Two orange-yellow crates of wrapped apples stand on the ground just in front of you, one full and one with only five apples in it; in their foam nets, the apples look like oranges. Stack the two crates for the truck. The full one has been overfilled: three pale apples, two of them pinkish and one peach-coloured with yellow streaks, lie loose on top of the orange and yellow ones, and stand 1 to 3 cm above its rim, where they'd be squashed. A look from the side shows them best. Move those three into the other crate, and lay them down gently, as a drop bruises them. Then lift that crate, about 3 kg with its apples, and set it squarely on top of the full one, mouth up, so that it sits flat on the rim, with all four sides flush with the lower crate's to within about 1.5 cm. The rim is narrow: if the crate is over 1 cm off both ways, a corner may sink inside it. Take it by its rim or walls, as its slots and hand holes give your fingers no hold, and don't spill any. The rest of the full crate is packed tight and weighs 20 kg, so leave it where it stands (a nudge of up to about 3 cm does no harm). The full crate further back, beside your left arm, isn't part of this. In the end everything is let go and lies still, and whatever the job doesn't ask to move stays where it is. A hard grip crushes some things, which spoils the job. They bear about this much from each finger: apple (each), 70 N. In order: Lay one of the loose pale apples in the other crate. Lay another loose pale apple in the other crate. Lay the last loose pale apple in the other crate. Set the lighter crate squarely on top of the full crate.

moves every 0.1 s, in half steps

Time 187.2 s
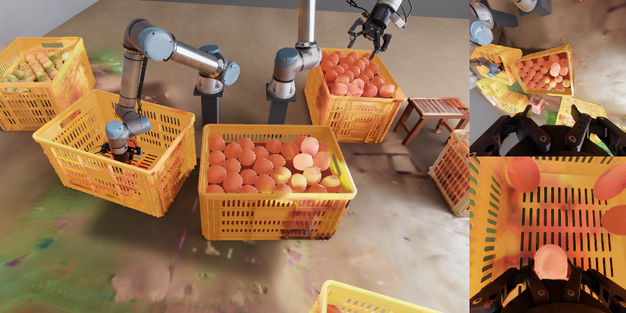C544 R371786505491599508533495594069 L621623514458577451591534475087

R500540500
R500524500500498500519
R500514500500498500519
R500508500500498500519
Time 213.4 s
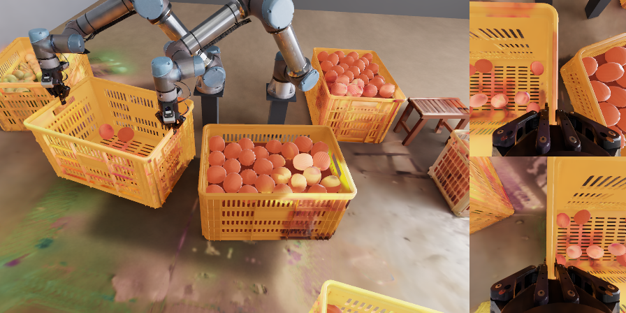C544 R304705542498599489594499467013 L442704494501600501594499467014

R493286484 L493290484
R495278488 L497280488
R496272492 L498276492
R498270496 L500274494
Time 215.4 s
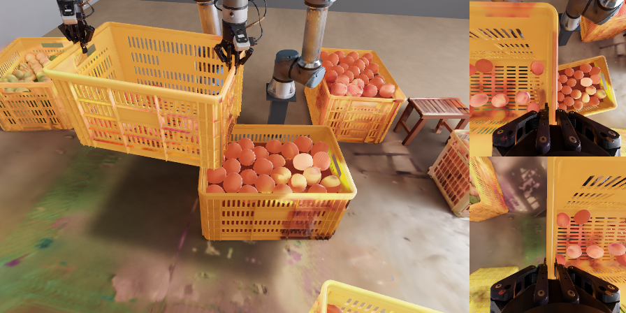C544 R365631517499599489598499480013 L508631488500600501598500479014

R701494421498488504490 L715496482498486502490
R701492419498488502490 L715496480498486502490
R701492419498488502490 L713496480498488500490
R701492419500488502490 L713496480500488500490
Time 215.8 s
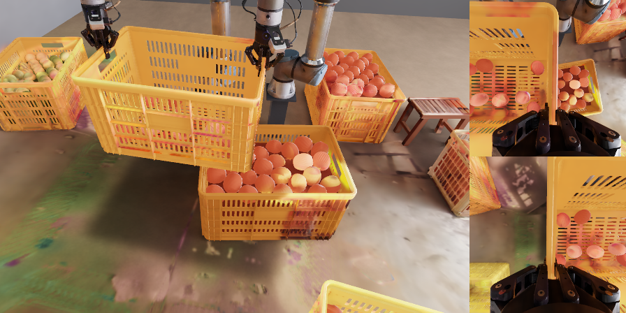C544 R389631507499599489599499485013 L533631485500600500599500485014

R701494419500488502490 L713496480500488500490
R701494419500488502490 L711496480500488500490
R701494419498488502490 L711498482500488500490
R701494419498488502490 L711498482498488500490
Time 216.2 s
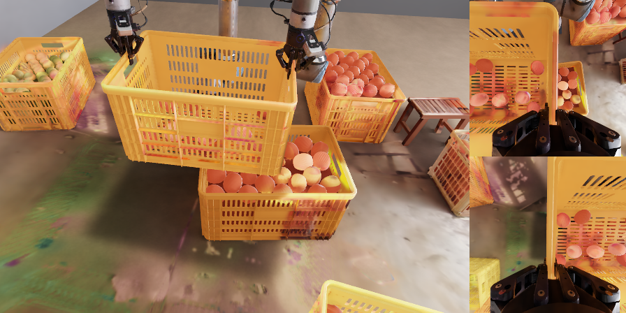C544 R410631499500599489599499489013 L555631483500600501599500489014

R701494419498488502490 L709496482498488500490
R703494419498488502490 L709496482498488500490
R701494419498488502490 L707496479498488500490
R701494419498488502490 L706498477500488500490
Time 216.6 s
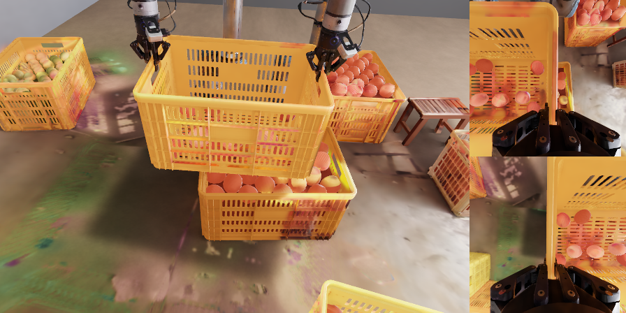C544 R435631489500599489600499494013 L580631481500600500600500494014

R691496422498488502490 L695500479500488500490
R680498426498490502490 L685502480500488500490
R662500433498490502490 L665504483500490500490
R646502438498492502490 L649506484498490500490
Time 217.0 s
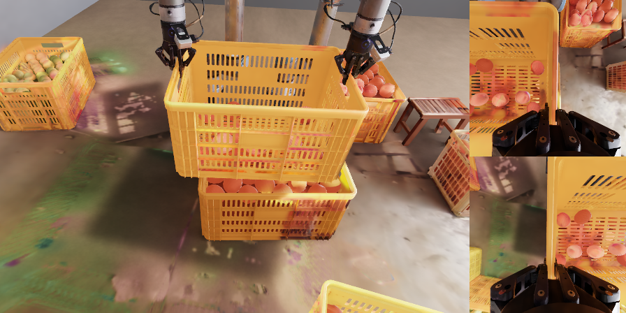C544 R460632479500599489600500500013 L605631478500600501600500499014

R623506449498494502490 L625508487498492500490
R605508456498494500490 L607510488498494500490
R578510466 L581514490
R557512475 L560516493
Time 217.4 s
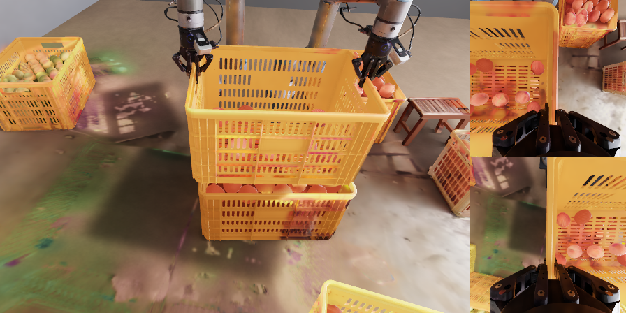C544 R473634473501599489600500502013 L619633477500600500600500502014

R535508484 L538512494
R521504489 L524508495
R510500493 L512504497
R504498496 L508502498
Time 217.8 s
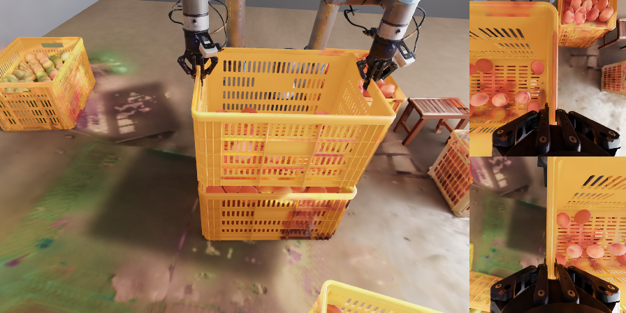C544 R476635472501599489600499503013 L622634476500600500600500503014

R502496498 L504500500
R500496498
hold
R498496500
R498496502
R498504500 L500506498
R498512498 L500514496
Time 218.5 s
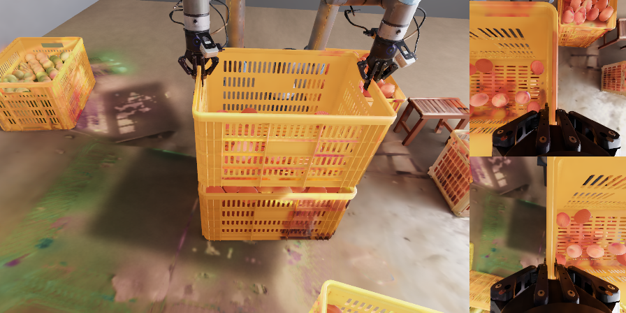C544 R477635472501599488600499503013 L622634476500600500600500503014

R496524498 L498524496
R496534496 L498532494
R496542496 L498538494
R496544496 L498542496
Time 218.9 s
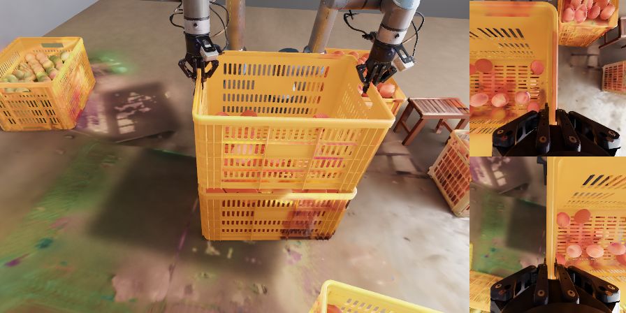C544 R477638471501599488600499503013 L622638476500600500600500502014

R496544500 L498540498
R496542502 L498538500
R498534504 L498528502
R498526506 L500520504
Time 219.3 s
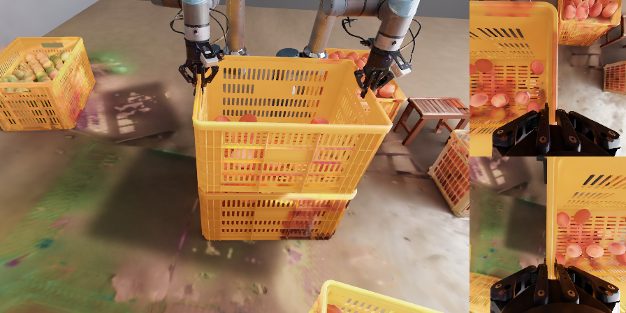C544 R476642471501599488600499503013 L622643475500600500600500502014

R498518506 L500512504
R498510504 L500506504
R498508504 L500504502
R498504502
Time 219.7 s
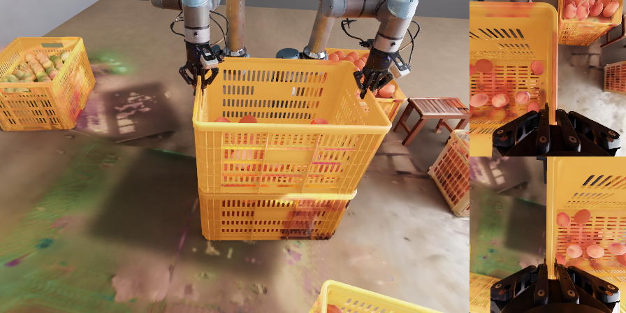C544 R476644471501599488600500503013 L622643476500600500600500502014

R498504502
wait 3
R498504502
R498506502
R498506502
R498506502
R498506500502500500540 L500500500500500500540
R498504500500500500540 L500500500500500500540
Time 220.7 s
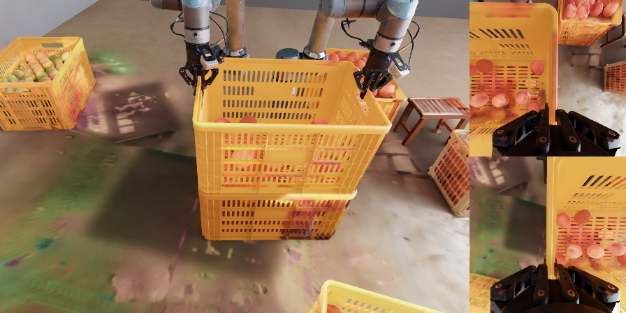C544 R476644472501599488600500503013 L622644476500600500600500502014

R498504500500500500540 L500500500500498500540
R498504500500500500540 L500500500500498500540
R502506502502500500540 L498500502502500500540
R502506504502500500540 L498500502502500500540
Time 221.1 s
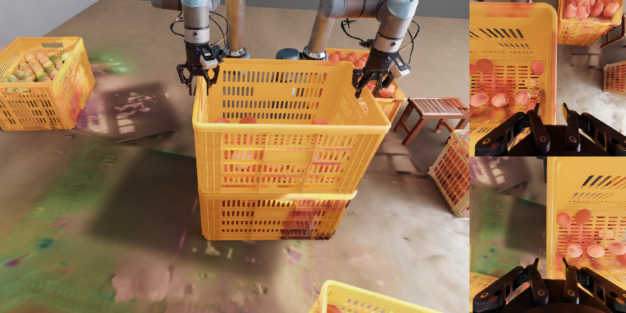C544 R476644471500599487600500503053 L622644476500600500600500503053

R502506504502500500536 L498500502502500500534
R502506504502500500535 L498500500500500500534
R502504502502500500529 L498502498500500500525
R500502500500500500516 L498502498500500500511
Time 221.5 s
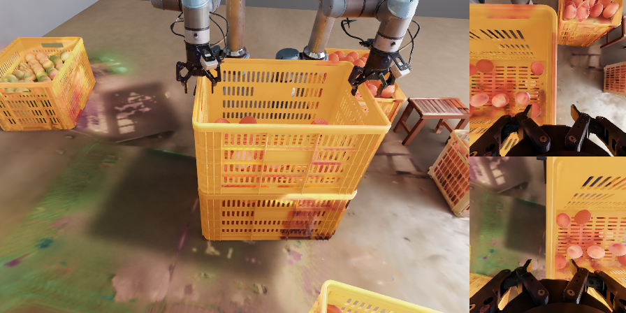C544 R476645472500599488600500503084 L622643476500600500600500503086

hold
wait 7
R500496500 L502496502
R500492500 L502492502
R500486500 L500486502
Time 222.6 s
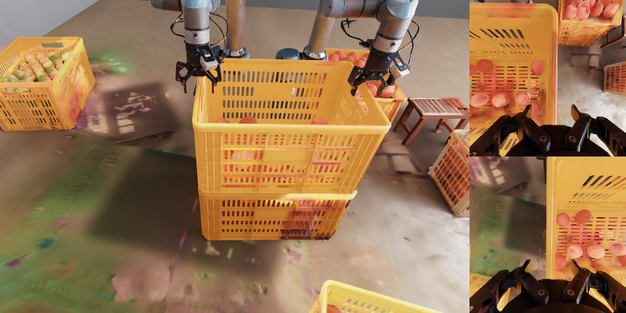C544 R476645472500599488600500503088 L622643476500600500600500503087

R500480500 L500480500
R500470500 L500470500
R500462500 L500462500
R502448502 L502446500
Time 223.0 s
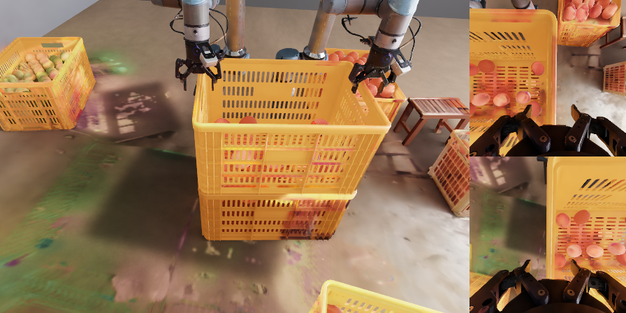C544 R476641472500599488600500503088 L622640476500600500600500503087

R502436502 L502434502
R502410508 L502410506
R501388514 L501388512
R501370524 L501370522
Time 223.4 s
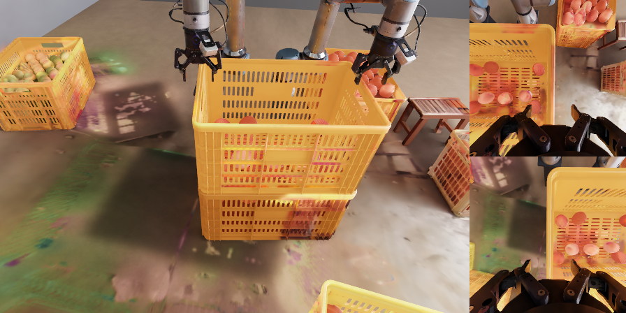C544 R476632472500599488600500503088 L622631476500600500600500503087

R500356532 L500356532
R500362536 L500364538
R500372540 L500374540
R500398534 L500398536
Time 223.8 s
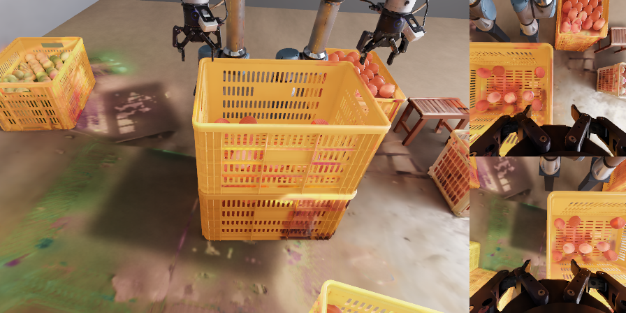C544 R476617475500599488600500503088 L622616480500600500600500503087

R498420530 L500420530
R499446520 L501446520
R499466514 L501466512
R500480508 L502482506
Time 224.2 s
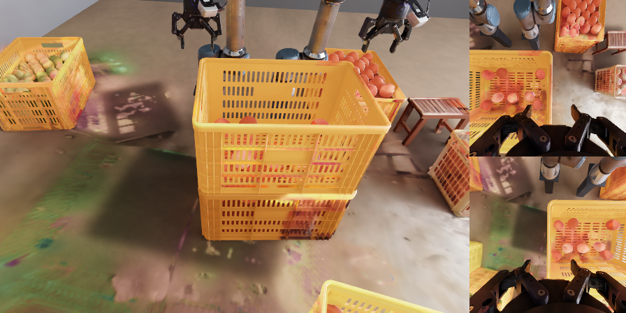C544 R476609479500599488600500503088 L622607483500600500600500503087

R500490504 L502490504
R502494502 L502494502
R502496502 L502496502
hold
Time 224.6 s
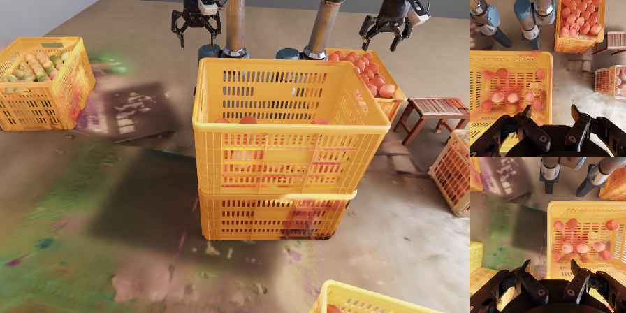C544 R476607479500599488600500503088 L622606483500600500600500503087

hold
hold
hold
hold
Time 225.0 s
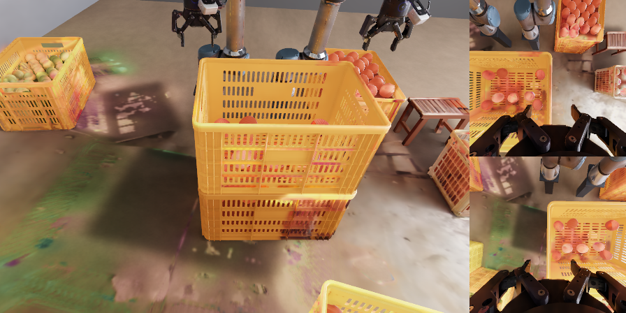C544 R476607479500599488600500503088 L622606483500600500600500503087

hold
hold
hold
hold
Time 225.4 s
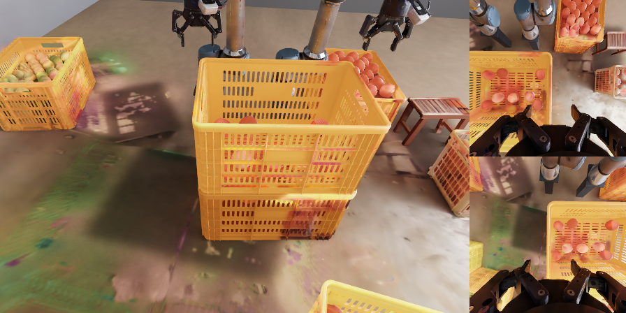C544 R476607479500599488600500503088 L622606483500600500600500503087

hold
hold
hold
hold
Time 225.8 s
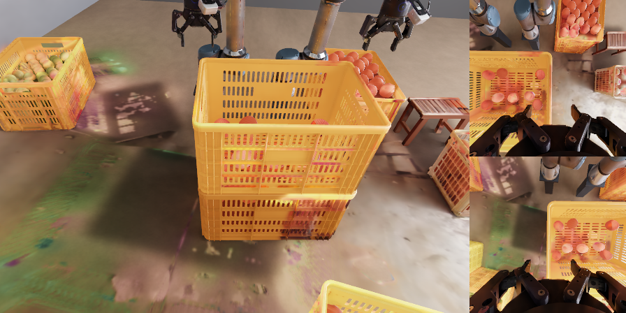C544 R476607479500599488600500503088 L622606483500600500600500503087

done
